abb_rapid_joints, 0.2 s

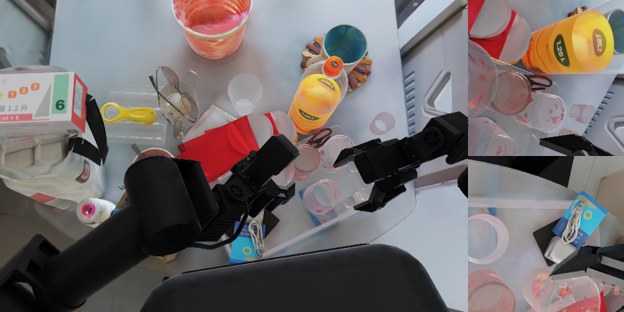R joints 10 -65 22 -123 1 15 67, 252 -212 139, -15 51 -84, 97 24 -2, 78. L joints -19 25 -56 -125 54 68 29, 296 -78 140, 36 -54 -76, -82 -57 1, 68. Camera 159 20 898, 23 -3 -97, -14 -99 0
T_ROB_R: MoveAbsJ [9.9,-65.2,21.9,-123.3,1.3,15.4,66.6], vmax, fine, tool0;
T_ROB_R: g_MoveTo 78.4;
T_ROB_L: MoveAbsJ [-19.0,25.3,-55.9,-124.7,53.6,68.3,29.1], vmax, fine, tool0;
T_ROB_L: g_MoveTo 67.7;

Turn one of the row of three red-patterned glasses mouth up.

T_ROB_R: MoveAbsJ [9.2,-64.8,22.8,-123.3,2.6,15.6,66.8], vmax, fine, tool0;
T_ROB_R: g_MoveTo 79.3;
T_ROB_L: MoveAbsJ [-19.1,26.0,-57.8,-122.9,51.1,65.7,27.4], vmax, fine, tool0;
T_ROB_L: g_MoveTo 54.3;
